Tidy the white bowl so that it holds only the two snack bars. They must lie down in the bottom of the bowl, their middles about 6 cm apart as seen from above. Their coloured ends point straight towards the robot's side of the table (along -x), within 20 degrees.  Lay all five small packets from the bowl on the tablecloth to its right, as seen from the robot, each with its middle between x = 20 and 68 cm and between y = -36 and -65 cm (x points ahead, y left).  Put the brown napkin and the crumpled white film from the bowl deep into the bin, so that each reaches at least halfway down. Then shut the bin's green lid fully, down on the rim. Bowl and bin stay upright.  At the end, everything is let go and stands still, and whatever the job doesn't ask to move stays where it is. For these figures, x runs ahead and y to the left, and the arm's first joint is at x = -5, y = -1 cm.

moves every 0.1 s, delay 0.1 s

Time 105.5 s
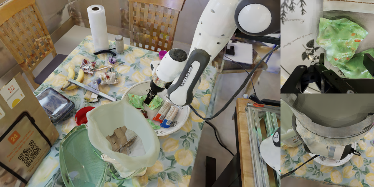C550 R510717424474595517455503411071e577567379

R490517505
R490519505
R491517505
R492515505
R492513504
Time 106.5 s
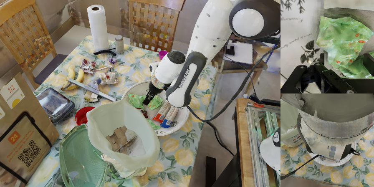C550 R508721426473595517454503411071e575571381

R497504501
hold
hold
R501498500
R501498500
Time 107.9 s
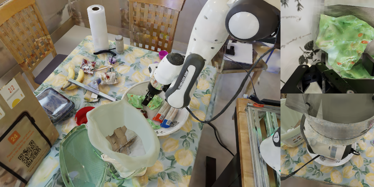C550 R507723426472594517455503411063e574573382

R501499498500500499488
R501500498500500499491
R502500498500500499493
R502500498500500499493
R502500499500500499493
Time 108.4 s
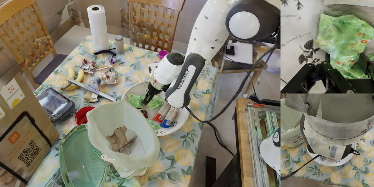C550 R507723426472594517455503411054e574573382

hold
hold
hold
hold
hold
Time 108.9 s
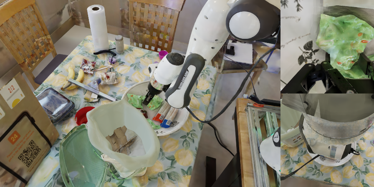C550 R507723426473595517455503411054e574572381

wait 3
R501495500
R503490501
R506480502
R509471503
R508475502
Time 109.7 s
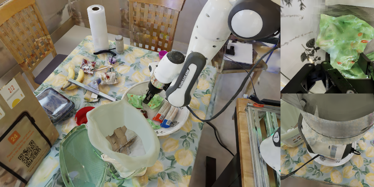C550 R508720426473595518455504411054e575570381

R507483501
R505492500
R504498500
R502501500
R501501501
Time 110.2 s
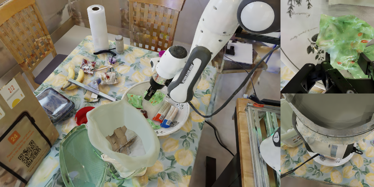C550 R510714427473595518454504411054e578565379

hold
hold
R498500499
R498501499
R498501500
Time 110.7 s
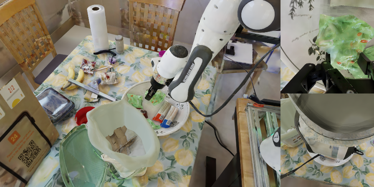C550 R510714427473595517454503411053e579565380

hold
hold
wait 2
R497487504
R495473508
R488467518
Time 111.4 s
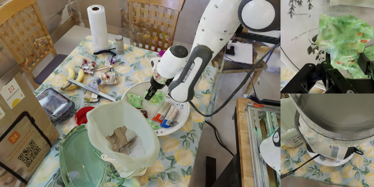C550 R510714427473595517455503411053e580565380

R484465528
R481469534
R478480538
R476491539499500498490
R474499540
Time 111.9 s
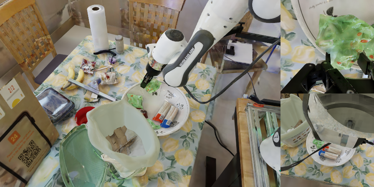C550 R504702438472594518455504411053e585562382

R478505529
R475509530
R473511532498500499490
R469510537
R474509530
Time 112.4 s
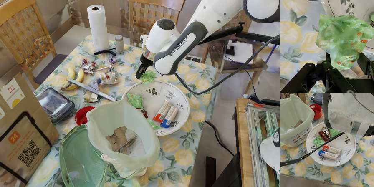C550 R498700451474595517455504411053e585566388

R473510531
R471511532498501499490
R468511537
R472510529
R472520527
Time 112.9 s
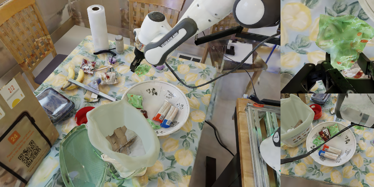C550 R492701464476595517454504411053e583575393

R471530524
R469537525
R470542520
R473543514
R476540508
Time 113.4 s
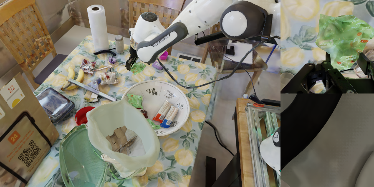C550 R486709473476596517454504411053e580588398

R479535504
R481528502
R483520500
R485516499
R486515498
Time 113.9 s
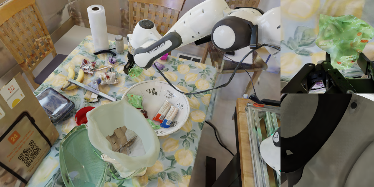C550 R483719476475595516454503412053e578600400

R487515497
R487516496
R488516495
R488516495
R489513495
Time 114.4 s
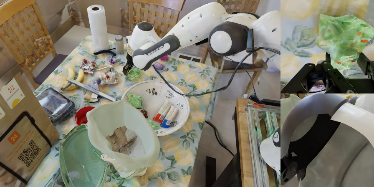C550 R481722477475595516453503412053e577605400

R490510495
R490507494
R491506493
R491506493
R492505493
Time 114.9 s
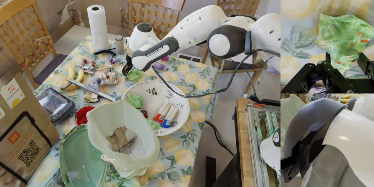C550 R480723477475595516454503411053e576607400

R495504496
R498503499
R501501502
R503500503
R503499502
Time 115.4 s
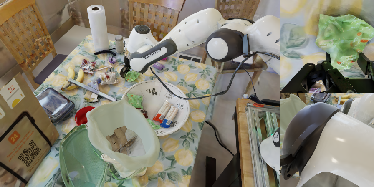C550 R478725476475596516454502411053e575609399

R502499501
hold
hold
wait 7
R501499499499500500518
R500499499499500500518
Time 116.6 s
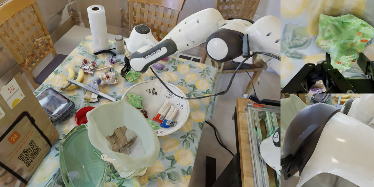C550 R478725476475596516454503411053e575609399

R501499499500500500517
R500499499500500500507
hold
hold
hold
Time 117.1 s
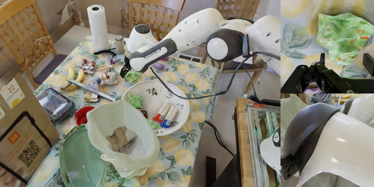C550 R478725476475596516454503411070e575609399

hold
hold
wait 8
R504486499
R508472496
R515452491499502500500
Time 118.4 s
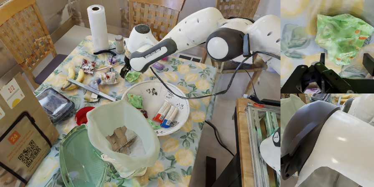C550 R479724476475596516454503411070e575606398

R523437486498505500500
R530443476496511500500
R534454467494516500500
R531471467494516500500
R531485465494519500500
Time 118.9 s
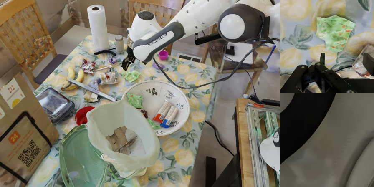C550 R484705470477596514447500415070e579587396

R530493464493522500500
R529497462493525500500
R527497461494526500500
R526496462494527500500
R525495462494527500500
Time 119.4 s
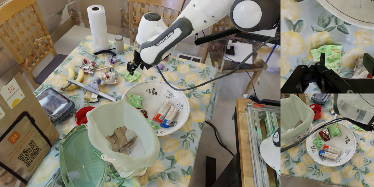C550 R495704456482598510426493433070e581573390

R524495463495527500488
R524495463495527500488
R523495463496527499492
R523495463496527499500
R522495463496528499500
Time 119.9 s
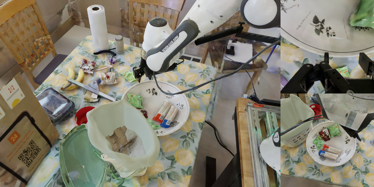C550 R505704442488599507408491462058e582564381

R521495463496528500500
R520495464497527500500
R520495464497527499500
R519496465497527499500
R518497465497527499500
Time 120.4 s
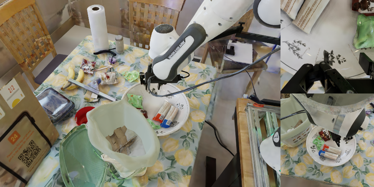C550 R515704427493600503400493496058e583557372

R517500466498527499500
R515503470498525499500
R509503479499519499500
R505505485500516500500
R501507489501515500500
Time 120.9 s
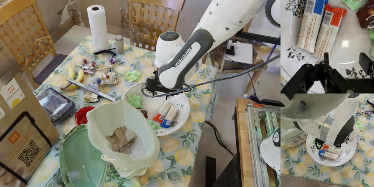C550 R524705414498600500403498526058e584553366

R499508491501514500500
R497508492501512500500
R495507494501509501500
R493507496501508501500
R493507498501507501500
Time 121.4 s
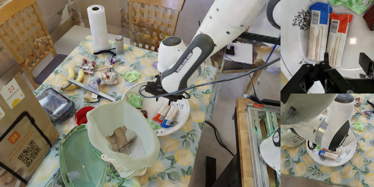C550 R528707409500600499408500540058e583552364

R492508498501507501500
R492509498501506501500
R491509499502505501500
R489508501502504501500
R488507503502502501500
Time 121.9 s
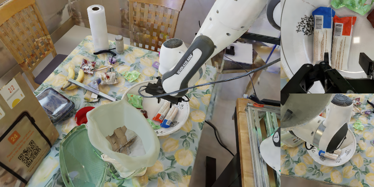C550 R529709407501600498411502546058e583552363

R487506504
R487506505
R487506505
R487506504
R489505503
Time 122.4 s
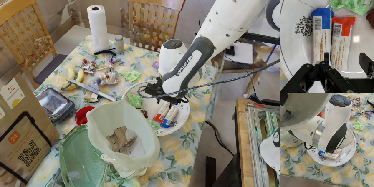C550 R528709407500600499412501547058e582553363

R493504503
R496502503
R499500502
hold
R501498499
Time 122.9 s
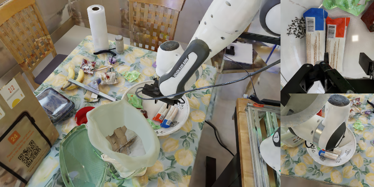C550 R526711408500600500412500548058e580555363

R502498499
R502498498
R502498498
R502498498
R502498498
R502498498
R502498499
R500507498500502500500
R499515497500504500500
R498520497500505501500
R497523498500503501500
R496524498
R496522500
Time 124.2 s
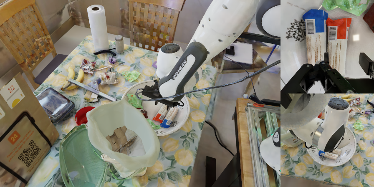C550 R527714407500600500414500551058e578556364

R495519501
R493514503
R493514503
R492514503
R493516503
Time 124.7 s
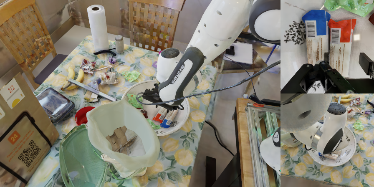C550 R527718407500600500414500551058e576559365

R493514503
R493512503
R493510503
R493508502
R493507502
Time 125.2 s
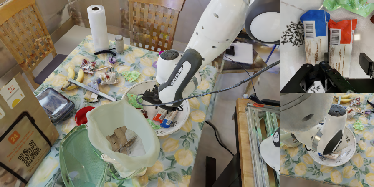C550 R527720407500600500414500551058e575561366

R495506502
R497505502
R499503501
hold
hold
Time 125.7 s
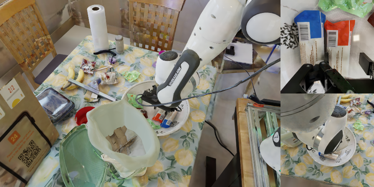C550 R525722408499600500414499552058e574562367

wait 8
R507499496
R513500493
R513500493
R517500491
R520500489
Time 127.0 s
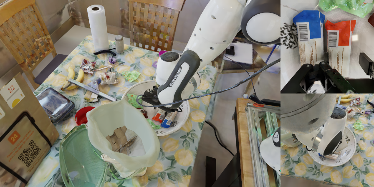C550 R526722408498600501414498551058e574562367

R518500490
R515501491
R511502494
R507503496
R504503497
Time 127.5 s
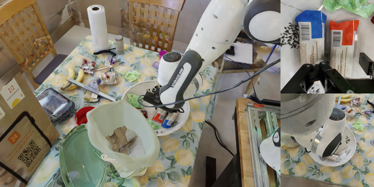C550 R527722407497600501414497551058e574561367

R502503499
R502505499
R502506499
R502507499
R502507499
R502507499
R502507499
R502507499
R502506498
R503506498
R503505498
R504504497
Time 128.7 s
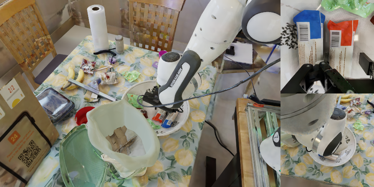C550 R526722407498600500414498551058e574562367

R504503497
R504503497
R504502497
R504502497
R504502497
R504502497
R504502497
R504502497500500499460
R504502497500500499460
R504502498500500499460
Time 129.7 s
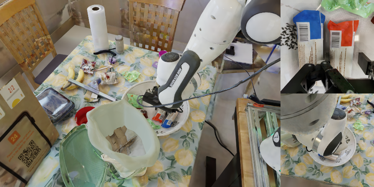C550 R527723407499600499414499551050e574563368

R499498501501500500460
R498496501501500501460
R498496501501500501460
R498496501501500501460
R498496501
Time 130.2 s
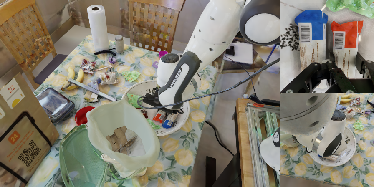C550 R528724406500600499414500551040e574563368

R498496501
R498496501
R498496501
R498496501
R498496501
R498496501
R498496501
R498496501
R498496501
R498496501
R498496501
R498496501
R498496501
R498496501
R498496501
R498496501
R498491501
R498487501
R498477501
R498466501
R497466502
R497468503
R498473503
R499479503
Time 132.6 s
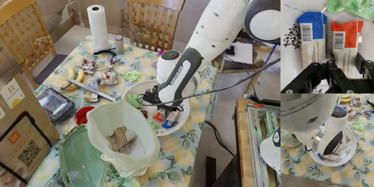C550 R528721406500600497414501551040e575561367

R499481504
R498484503
R498488501
R499493500
R500498500
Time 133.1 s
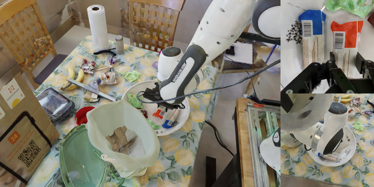C550 R527716406499600500414499550040e577557365

hold
R500503501
R499503501
R498503501
R498503501
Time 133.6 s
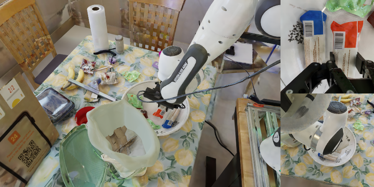C550 R528715406499600500414499551040e578557364

R498503501
R498503501
R498503501
R498503501
R498502501
R498502501
R498501501
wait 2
